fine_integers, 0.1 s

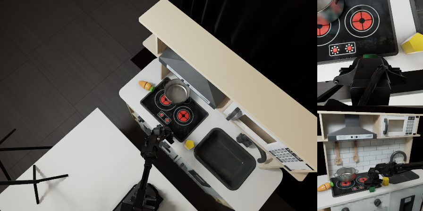R 274 101 30, 48 -7 -88, -19 -98 -3, 26. Camera 113 12 993, 23 20 -95, 65 -76 -1
27437,10132,2992,30042,-3013,7782,2608

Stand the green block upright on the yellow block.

27458,9638,4600,30079,-3156,7658,1514
